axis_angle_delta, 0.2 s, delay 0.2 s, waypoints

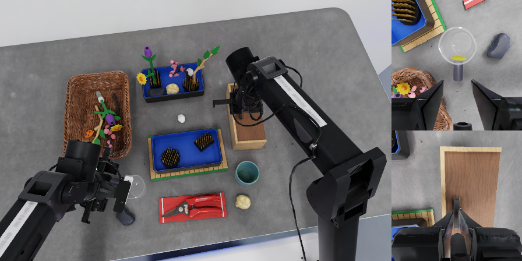R 460 -174 84, 17 -3 -99, -6 -100 2, 8. L 295 204 93, 20 -9 -98, -89 39 -21, 44. Camera 161 0 743, 36 -5 -93, -13 -99 0

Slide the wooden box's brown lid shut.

right rotation: 0.69 -0.46 -0.55 0.7; gripper: 2.6
left position: 0.0 0.0 -1.0; rotation: 0.46 0.85 0.28 0.4; gripper: 4.3
